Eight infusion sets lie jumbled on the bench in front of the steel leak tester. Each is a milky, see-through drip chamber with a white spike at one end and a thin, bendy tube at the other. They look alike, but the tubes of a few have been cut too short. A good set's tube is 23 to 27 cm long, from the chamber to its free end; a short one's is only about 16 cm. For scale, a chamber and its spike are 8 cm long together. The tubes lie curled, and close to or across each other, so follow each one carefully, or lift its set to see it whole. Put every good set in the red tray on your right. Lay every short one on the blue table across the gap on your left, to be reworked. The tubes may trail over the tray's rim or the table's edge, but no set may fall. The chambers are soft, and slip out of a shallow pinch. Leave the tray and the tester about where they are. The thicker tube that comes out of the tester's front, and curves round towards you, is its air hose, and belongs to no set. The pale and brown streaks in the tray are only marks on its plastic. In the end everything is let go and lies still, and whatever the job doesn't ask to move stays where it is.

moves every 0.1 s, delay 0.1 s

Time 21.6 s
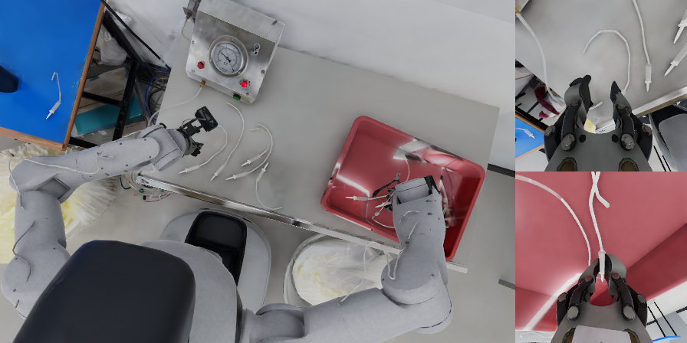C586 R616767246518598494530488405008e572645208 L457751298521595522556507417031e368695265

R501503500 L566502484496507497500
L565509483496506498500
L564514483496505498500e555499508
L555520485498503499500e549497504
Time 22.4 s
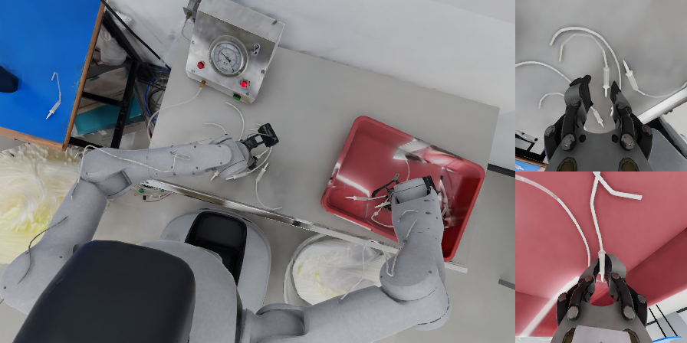C586 R616767246519598493530488405008e572646209 L497761288526595514548500412031e402697268

L502503498
hold
hold
hold
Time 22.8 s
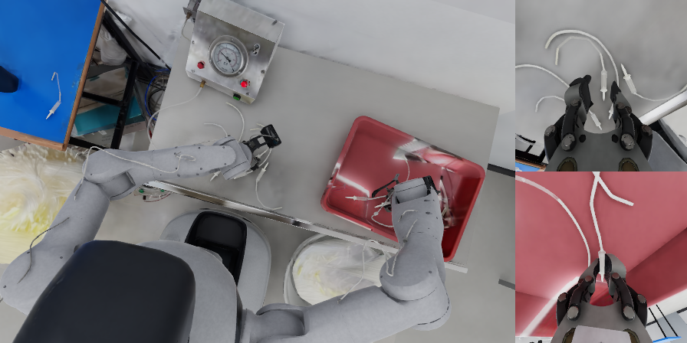C586 R616767246519598494530488405008e572646209 L498762287526595514548500412031e403698268

hold
R500499500500500500529 L500510499
R500499500500500500529 L501518499
R500499499500500500522 L500522498
R500498499499500500506 L500521498
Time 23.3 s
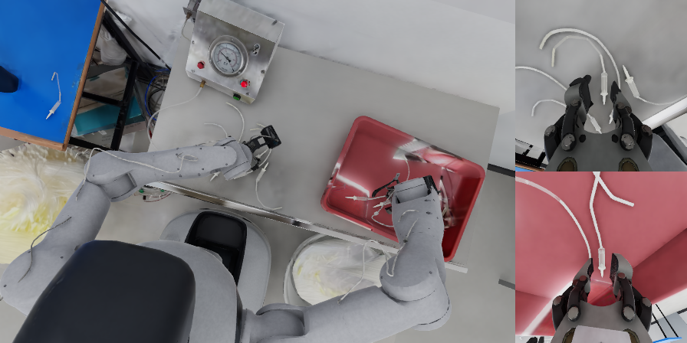C586 R616767246519598494530488405033e572645209 L498766287526595514548500412031e404699266

R497488499 L500516498
R495478500 L500510498
R491457503 L500504499
R488441504
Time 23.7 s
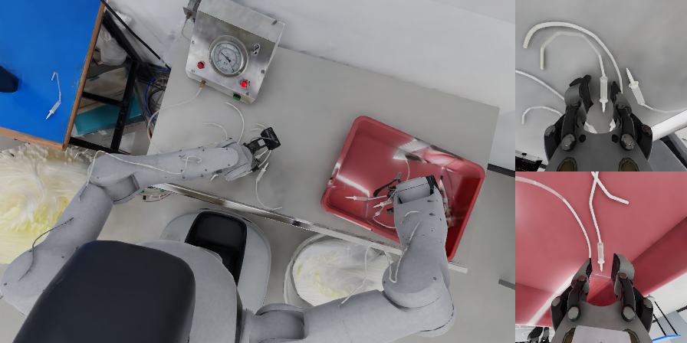C586 R615760246519598493530487405036e572641207 L498772287526595514548500412031e405701265

R490449506e496468478
R493464505e497480483
R494484501 Le500496503
R498495500 Le500496503
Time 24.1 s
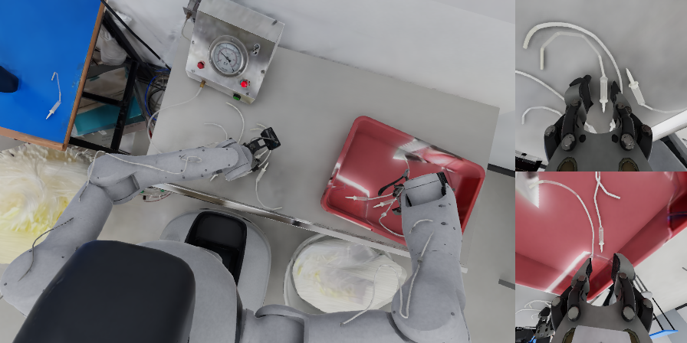C586 R611742248519598494530488405036e570630200 L498772287527595514548500412031e405700265

R499501498
R500501498
R500501498
hold
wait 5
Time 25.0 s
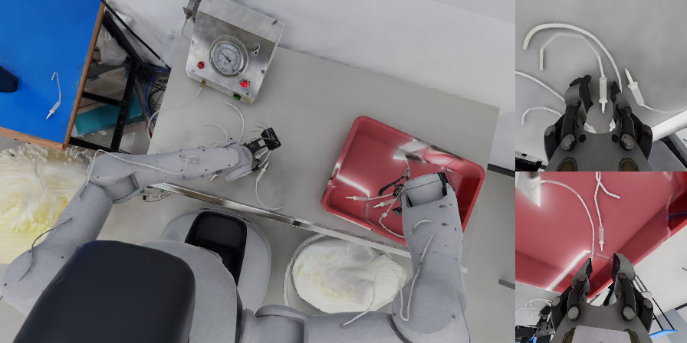C586 R611743247519598493530488405036e570629200 L498772287526595514548500412031e405700265

L499501500500500500469
L499501500500500500469
L500501499500500500482
L500501500500500500492
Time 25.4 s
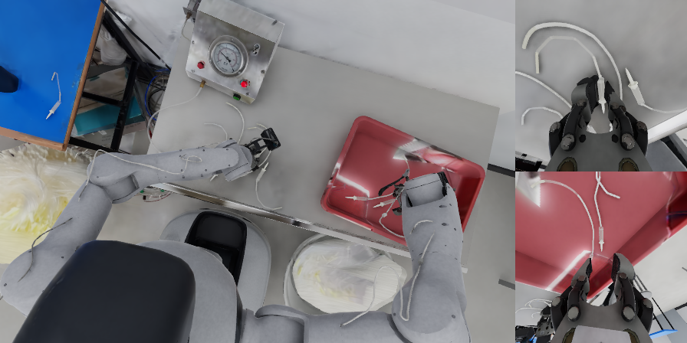C586 R611743247519598493530488405036e570629200 L498772287526595514547500412009e404700265

L500501500500500500492
L500501500500500500492
L500492500
L500483500
L497460504
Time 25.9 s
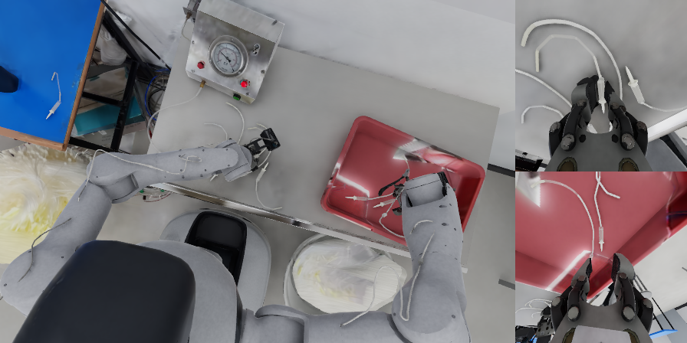C586 R611743247519598493530488405036e570629200 L497770286525596514547500412009e403698267

L494442507
L491435513
L487437514
L489453512e486469518
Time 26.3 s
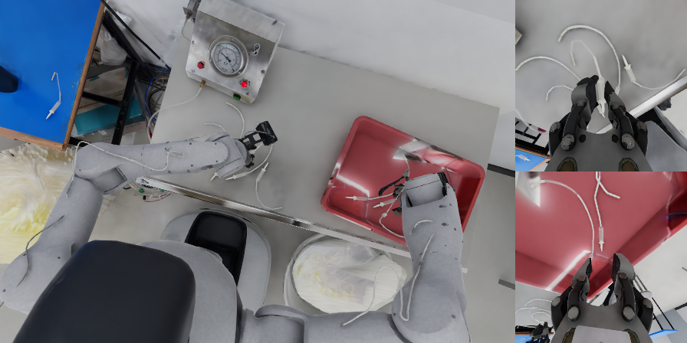C586 R611743247519598493530488405036e570629200 L492748289525596513547500412009e399691272

L494469509e490471515
L497485506
L500494503
L501498500
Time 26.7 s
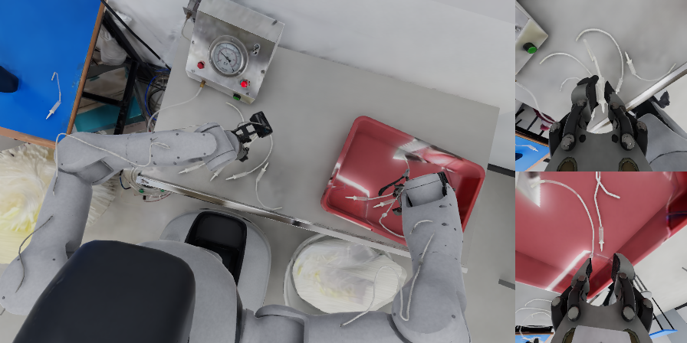C586 R611743247519598493530488405036e570629200 L490740291526596514548500412009e395684276

L501498500
L502498500
L502498499
L501498500
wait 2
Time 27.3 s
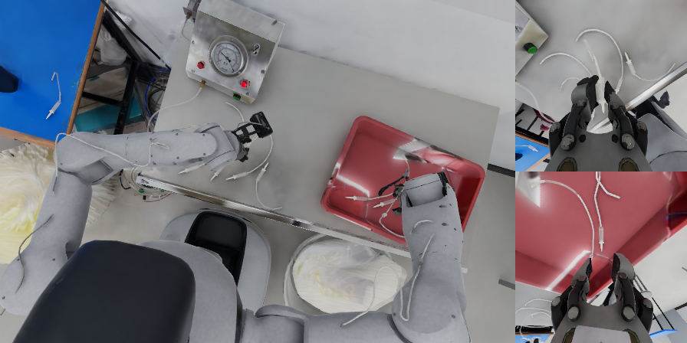C586 R611743247519598493530488405036e570629200 L490740291526595514548500412009e395683277

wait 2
R490500502 L491498503500499501492
R480500504501501500500 L482497507501498501492
R457501510 L462494516503496501492
R442502512503500502500 L447491523504495502492e454479504
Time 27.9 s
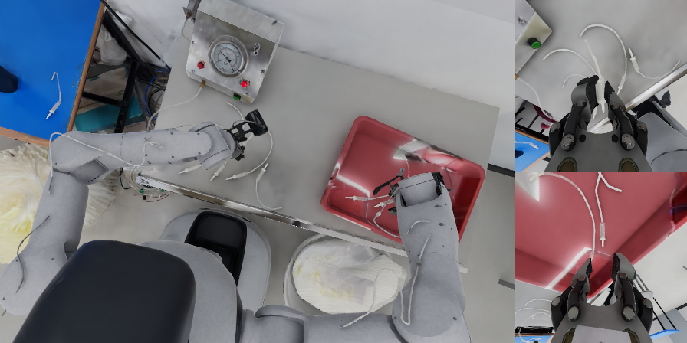C586 R606743248520598493529487405036e570628200 L485739293525596516549502413009e390682277

R431502514503499503500 L437490528504493503492e447474501
R429502514503499502500e490489511 L433489529505493503492
R427502514502499502500e484487521 L432491528505493503492
R431502512501498500500 L433492527505494503492
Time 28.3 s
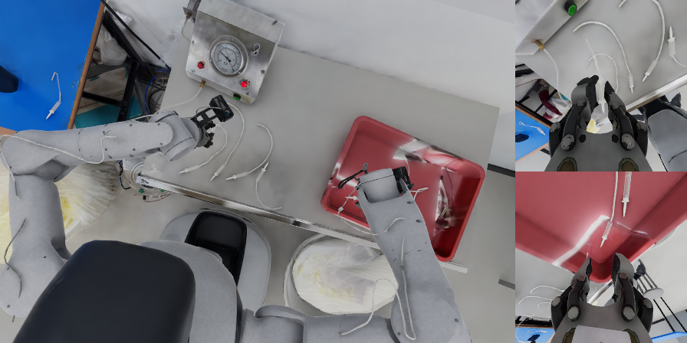C586 R579744254517598497527492404036e568625201 L459735304520595523556508418009e370674276

R431503512 L433492528505493503492
R429503511501499501500 L432494529505493503492e455482477
R429503512502499501500e469490536 L432496528505493503492e458483474
R430503512e465491537 L430498527504493503492
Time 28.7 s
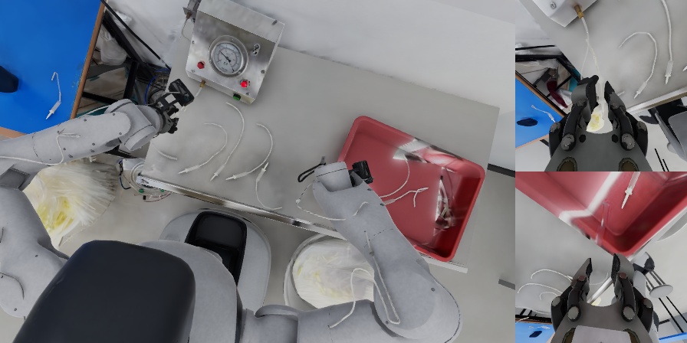C586 R548745260516599500526496404036e558622214 L429732317513594532564517425009e349668266

R432502511501497500500 L431500527504493503492
R430503511502498501500 L430501528505492503492
R430505510 L430502528505492503492
R431507511501498500500 L430502527504492503492
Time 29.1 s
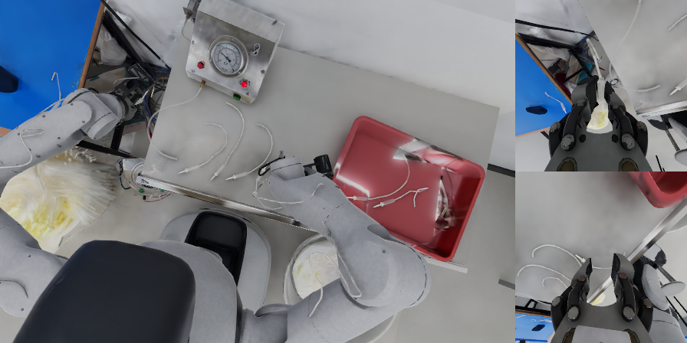C586 R520746265515599502526497404036e544622228 L401732329506592540569525432009e337663256

R433514513502499500500 L429502527504492503492
R434521512e469531533 L429501527505492503492
R443529508e477541530 L429502527505493504492
R449534506 L429502526504493504492
